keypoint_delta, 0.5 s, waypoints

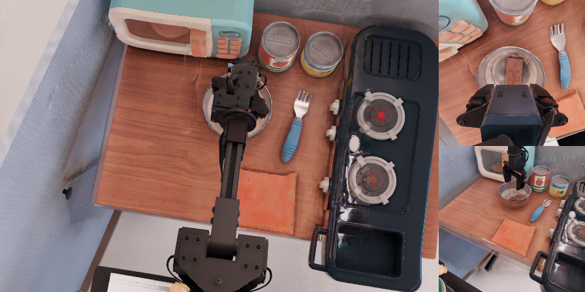R 31 908 233, -1 100 3, 84 2 -54, 51. Camera 992, 0 98 18, 100 0 0

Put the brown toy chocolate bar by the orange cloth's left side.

R502566507502502498495500487
